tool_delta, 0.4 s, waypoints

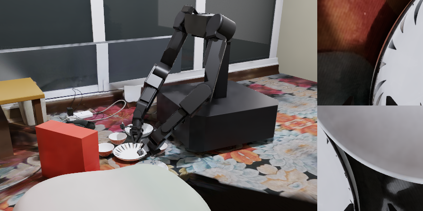R -142 860 1719, -13 81 -57, 16 59 80, 26. L -77 854 1547, -45 82 34, -65 -57 51, 25. Base. Camera 890, 0 34 94, 100 0 0

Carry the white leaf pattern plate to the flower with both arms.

R508494502504500499474 L500504509499500499475 B500500501
